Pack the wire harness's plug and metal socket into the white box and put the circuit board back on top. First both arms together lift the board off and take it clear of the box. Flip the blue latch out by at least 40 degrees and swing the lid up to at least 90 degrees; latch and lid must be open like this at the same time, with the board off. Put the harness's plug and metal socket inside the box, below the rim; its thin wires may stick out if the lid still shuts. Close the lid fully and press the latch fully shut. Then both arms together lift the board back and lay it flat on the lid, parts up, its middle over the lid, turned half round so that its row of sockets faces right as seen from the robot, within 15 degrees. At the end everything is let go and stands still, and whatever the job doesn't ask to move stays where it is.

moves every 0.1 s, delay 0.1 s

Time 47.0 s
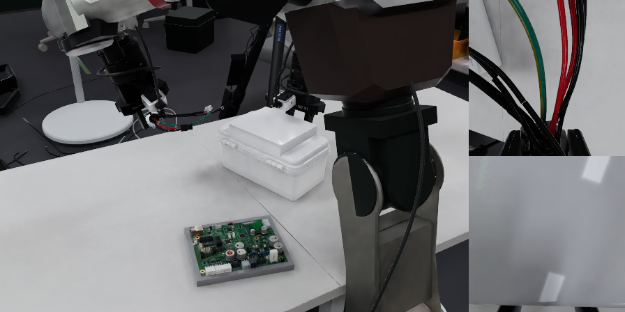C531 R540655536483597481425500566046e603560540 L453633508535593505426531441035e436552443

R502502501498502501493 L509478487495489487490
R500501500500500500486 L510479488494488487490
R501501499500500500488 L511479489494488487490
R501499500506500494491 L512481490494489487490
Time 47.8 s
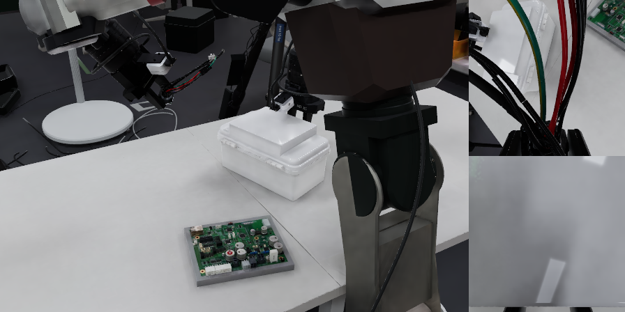C531 R541653537497600496427500568037e600560540 L463617500565575508463541417035e433548434

R501500499501498499515 L512485493494489487490
R505503505494499506511 L513485494494488487490
R509506510487500511500 L513485494494488487490
R512513512481502516486 L513486494494489487490
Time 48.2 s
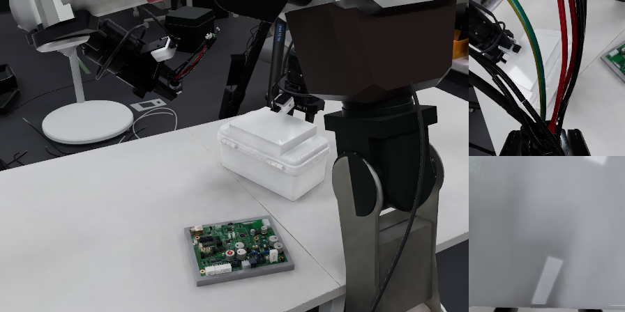C531 R542654538494600493425500566051e601560540 L468610497578562514487538409035e432546429

R508515506479502518493 L514487495494489486490
R507511506486503512486 L508493497497493492490
R502512503486503512486 L507493497497493493490
R497509499488501511486 L506493499498495494490
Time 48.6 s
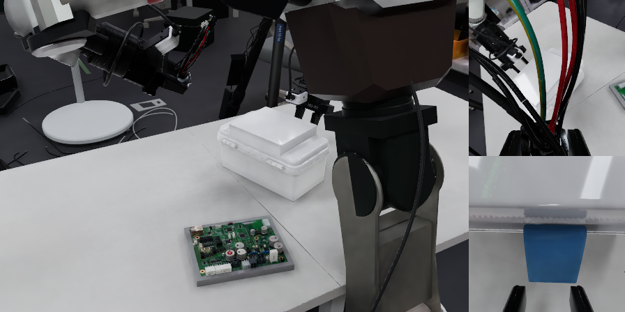C531 R543659541469588465425500566031e607565536 L474604496585548523507532406035e432546424

R501512499486502511486 L508493497497494492490
R498508498488501511486 L506494498497495494490
R493506490489503509487 L507493496496494493490
R483501482487501511490 L512487497495490488490
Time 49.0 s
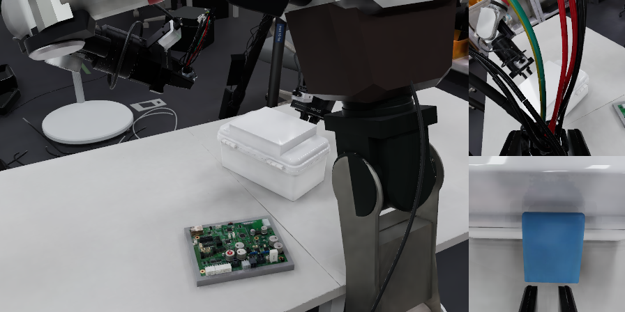C531 R543662539457577453426500567014e603571532 L476602495587542527516527405035e432546421

R489488487491501507492 L514487495494489487490
R496475497498501502495 L514487495494489487490
R499469499 L513487495494489487490
R499468496499499501500 L513488495494489487490
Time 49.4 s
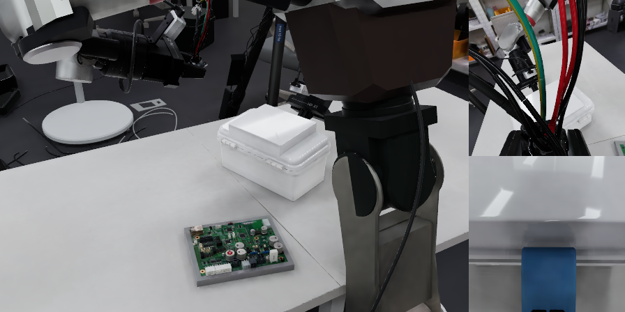C531 R539653535451568446426500568000e605571532 L483595494588526540538513408035e433544414

R496461492497499503500 L511489496495490489490
R492454490496500504500 L509491496496492491490
R486452485496500504500 L506494497497495493490
R483453481495500504500e515491501 L504496498498497495490
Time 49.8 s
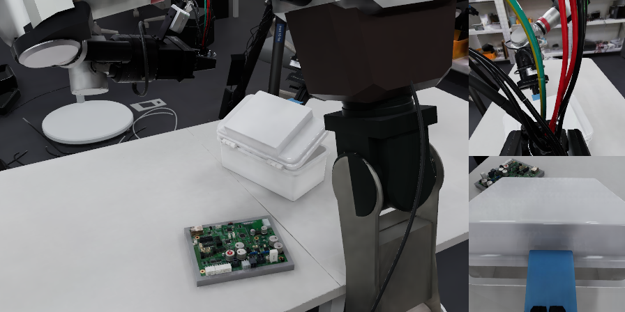C531 R536637532448564443426500567000e613565535 L486591492586517548549502413035e434543409

R479456475495500505500e510496499 L502498499499498498490
R477461472496500505500
R473468468497499504500
R470472467498499503500
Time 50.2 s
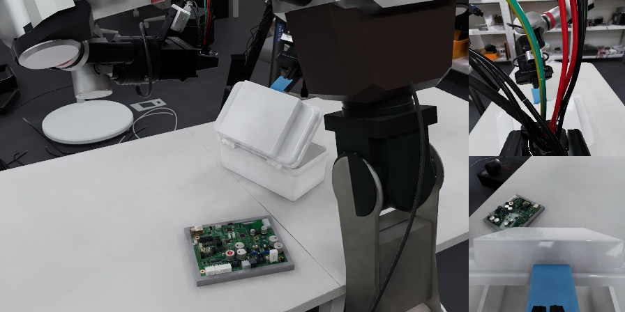C531 R526620521444556439426501568000e616563535 L487591492585515550550499414035e434543407

R469479464
R469484464
R477490473
R485494482
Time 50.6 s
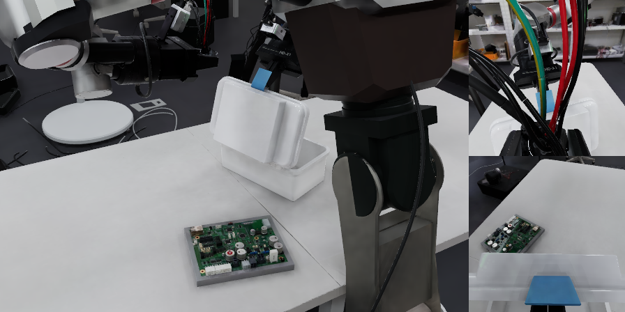C531 R514611508444555438426500567000e612563537 L487591492585515550551500414035e434543407

R493498492
R498499497
hold
hold
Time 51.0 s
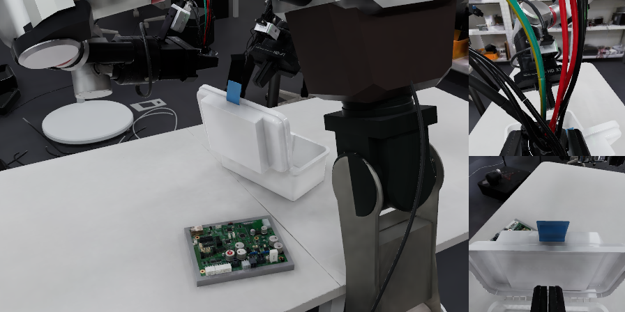C531 R511610504444554438426500567000e609563537 L487591492585515550551500414035e434543407

hold
hold
hold
hold
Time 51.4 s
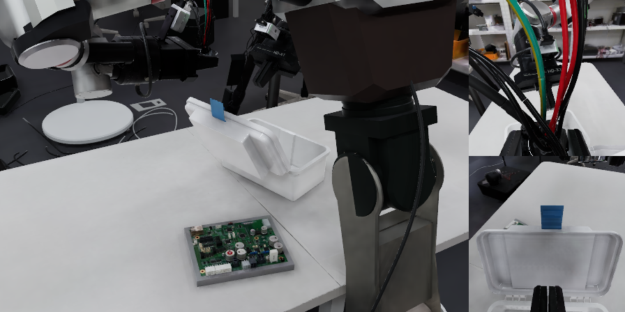C531 R511610504444554438426500567000e609563537 L487591492585515550551500414035e434543407

R496491498496503504540
R492481495493505508540
R487467492488509514540
R483456491484512519540
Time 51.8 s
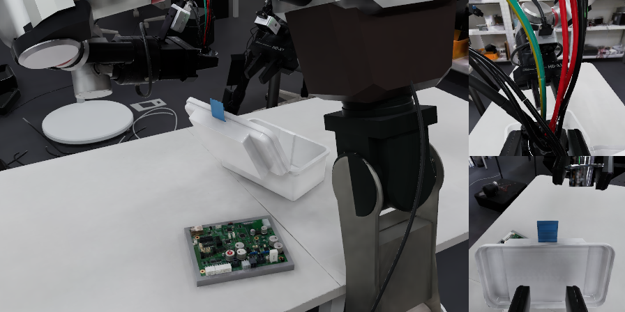C531 R508604503436544438430498571037e611566534 L487591492585515550551500414035e434543407

R481453489482513520536
R479452488482513521520
R479463487487509516506
R480475488491506510500
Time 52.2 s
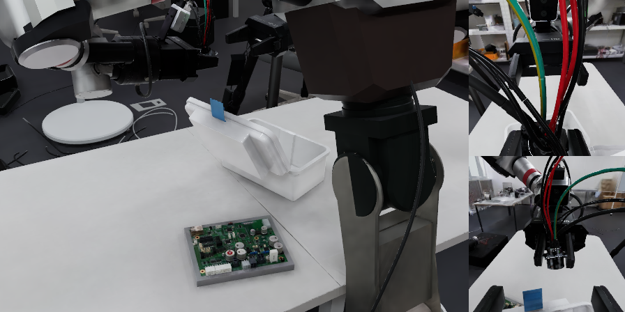C531 R499585498417508445444499583078e615576525 L487591492585515550551500414035e434543407

R478483488495504506500
R477489486497502503500
R476492484
R476495485e476505500
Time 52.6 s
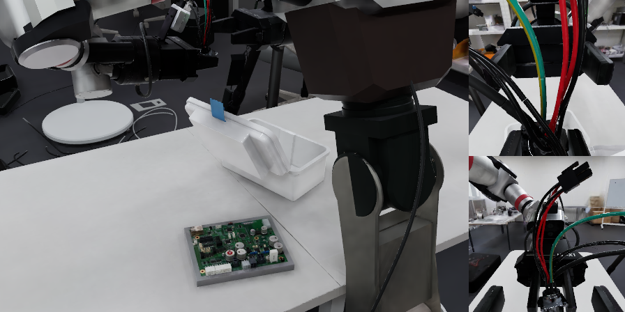C531 R490578492414497449449500586079e608581521 L487591492585515550551500414035e434543407

R480497488e480504499
R483498491
R491499496500500500460
R498500499500500500460
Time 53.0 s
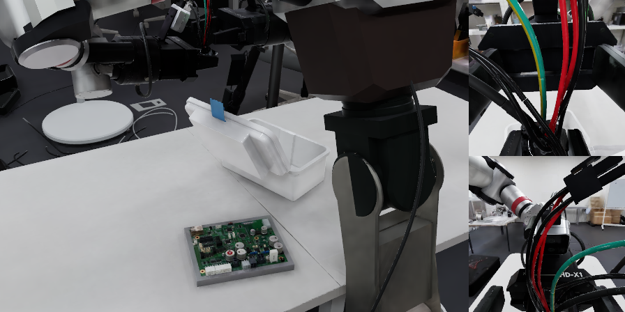C531 R482577488414497449449500586072e601582522 L487591492585515550551500414035e434543407

R499501500500500500460
R499501500500500500460
R500500500500500500466
R499500501500500500470
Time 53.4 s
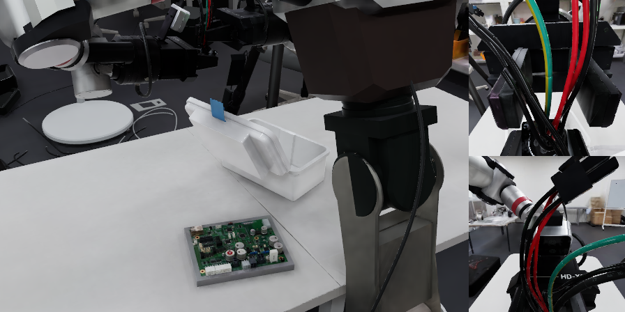C531 R482577487414497448448500586030e600582522 L487591492585516550551500414034e434543407

R499500501500500500470
R499500500500500500470
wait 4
L501499500500500500528
L500499499500500500527
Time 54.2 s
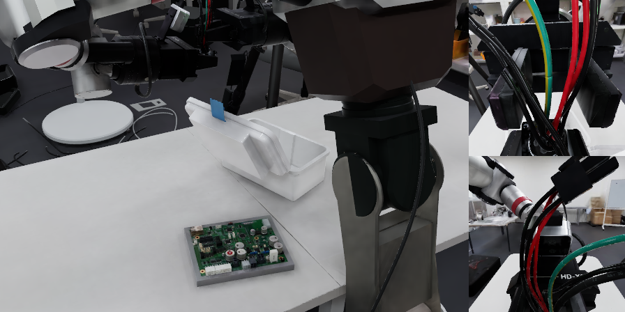C531 R482577488414497448448500586030e600582522 L487591492585515550551500414038e434543407

L490499495500500500517
L482498491
L471499482500498501500
L463500475
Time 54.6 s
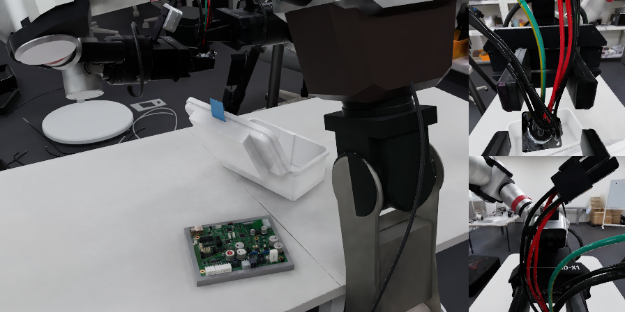C531 R482577488414497449449500586030e600581522 L482590489585515550550500414059e434541406

R508505505504499496490 L474522471497492502493
R516511510507498492490 L489542469496487503493
R528518518512495486490 L502552470496486502486
R537524523516493481490 L508554476496485503486
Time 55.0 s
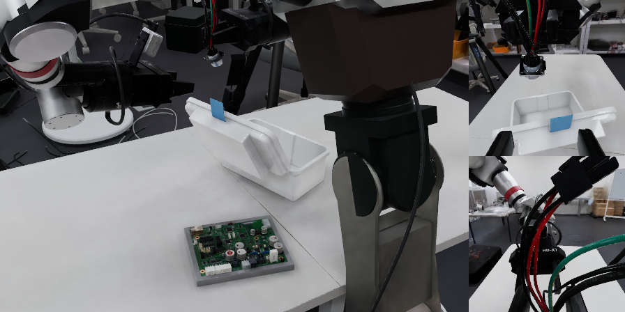C531 R487580491416508446446500584030e604575528 L474601477578519559561501420051e437540399

R543527529519493479490 L513556486497488502486
R546530529520492477490 L515557494497491501486e526547489
R546532530520493475490 L515549506499495500486e523546500
R546533529519495475490 L514541513500498500486
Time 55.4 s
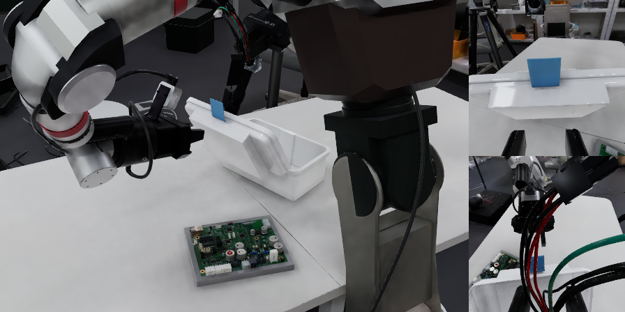C531 R505593502432549446437498577030e611555541 L479624472568524570572500430029e446554393

R542538525517502474490e504476507 L510527514500500500486
R538544521516509473490 L506517510500500500487
R529546511513516476490 L502509505500500500490
R521546505510521479490 L501503501500500500493
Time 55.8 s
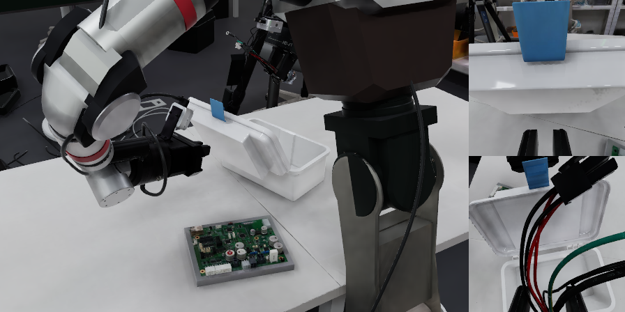C531 R522611513456583467444504583030e611546544 L483635476567524570572499431008e450565397

R513545496507524482490 L499500500500500500495
R508544494506528484490
R507543490505527486490
R507543492505527486490e477540481
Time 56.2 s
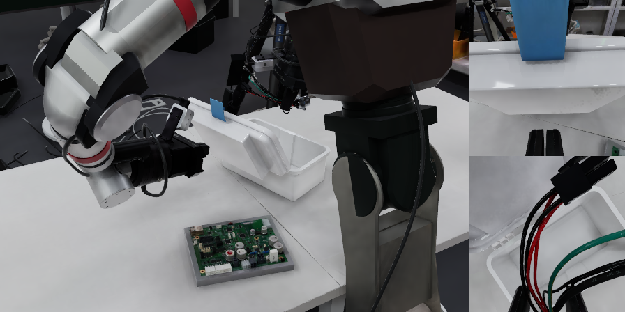C531 R527630512471595491483504598030e603555542 L483635476568524570572499431000e450566397

R506532493503521489490e481529484
R504522495502514493490
R502511499501507496490
R502504499
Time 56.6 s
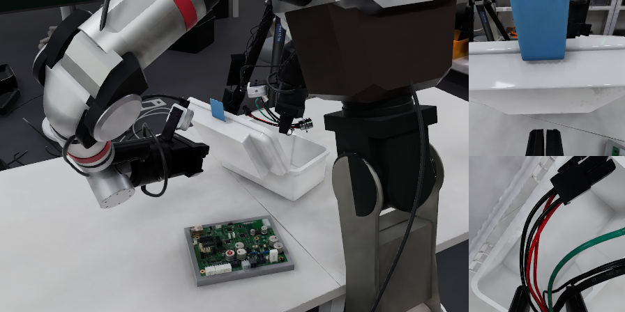C531 R528641510484599502510500599030e595566537 L483635476568524570572499431000e450566397

hold
hold
hold
R501510499500500498490
R501519500500500496490
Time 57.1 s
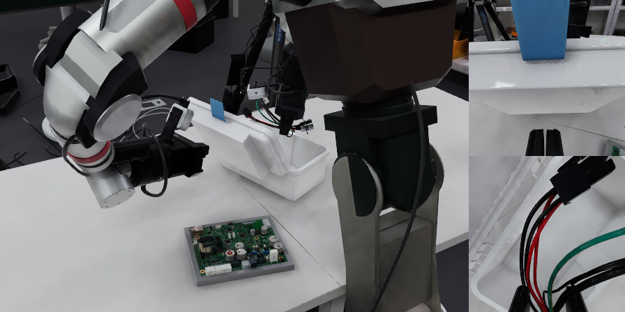C531 R529642510485599502511500599030e594567536 L483635476567524570572499431000e450566397

R502532499499500493490
R502540499499500492490
R503539499499500495490e486511489
R502535499e491510490
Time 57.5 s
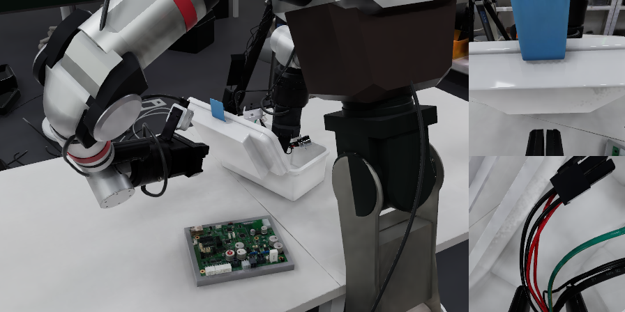C531 R529656510493600501511500599030e589572532 L483635476567524570572499431000e450566397

R502527500
R501521499
R501517500
R502515499
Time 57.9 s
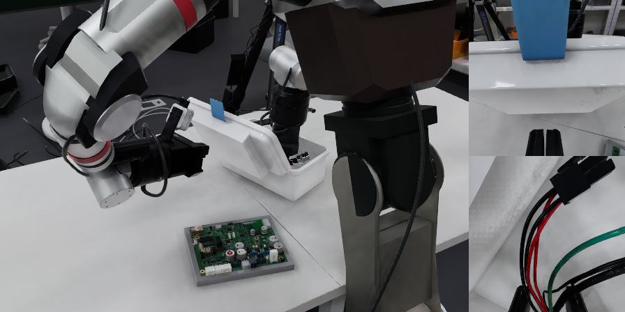C531 R529666510494600500511500599030e586575529 L483635476567524570572499431000e450566397

R501508500500500499522
R501502499500500499522
R500500500500500500518
hold
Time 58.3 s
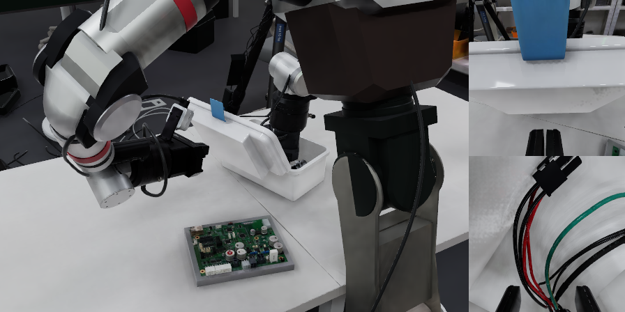C531 R529669510495600500511500599049e586576528 L483635476567524570572499431000e450566397

R500490500
R500481500
R500469501
R500460501
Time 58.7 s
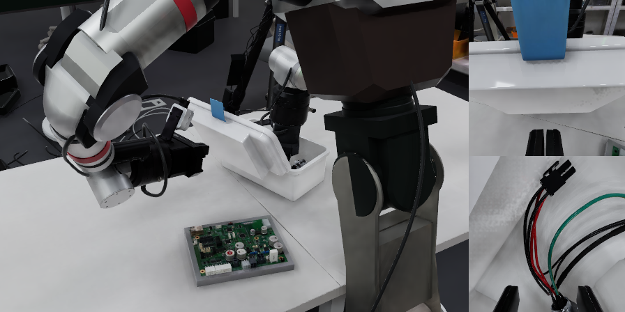C531 R529664510495600500511500599051e587574530 L483635476567524570572499431000e450566397

R498455505500495504460
R498453508500490507460
R499457514499483512462
R498461518498478517481
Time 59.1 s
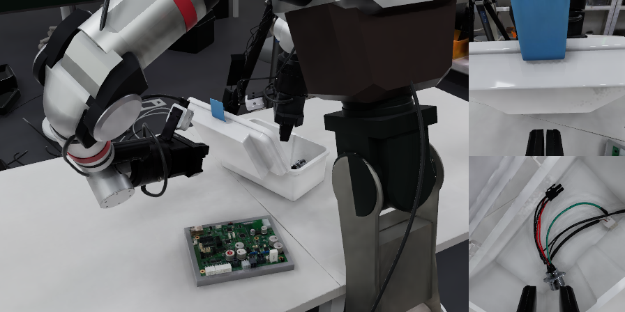C531 R528643513484599497495502600003e595563538 L483635476567524570572499431000e450566397

R500467518497477518500
R499470516495476518500
R500473515493476516500
R500477514493478514500
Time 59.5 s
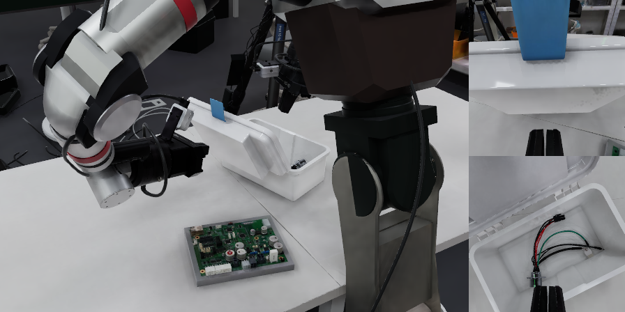C531 R528631518465592482462503592000e608552543 L483635476567524570572499431000e450566397

R500487511496488509500e513492499
R500489509496489508500e510499498
R501492504496490506500
R500488509495488508500
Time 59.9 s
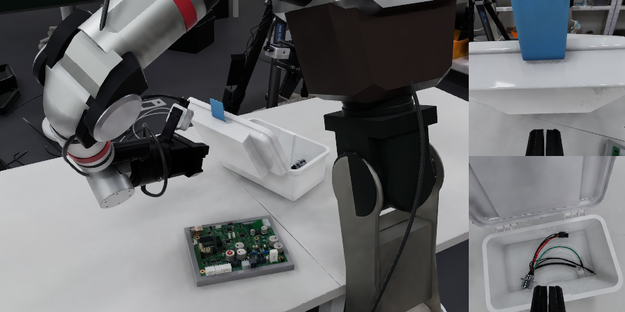C531 R528625521457584467441502581000e613547544 L483635476567524570572499431000e450566397

R501487506494485509500
R501490508495489507500
R501496504497495503500
hold
